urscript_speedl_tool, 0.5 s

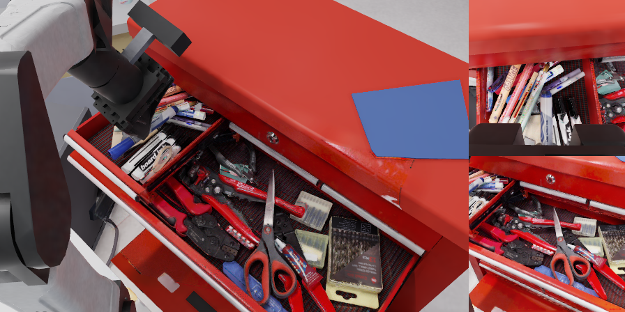R -145 517 421, 33 89 32, 69 1 -73, 13. Camera 605, 0 81 59, 100 0 0

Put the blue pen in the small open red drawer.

speedl(in_tool([-0.001, 0.001, 0.002, -0.01, -0.01, -0.01]), a=5)
rq_move(255)
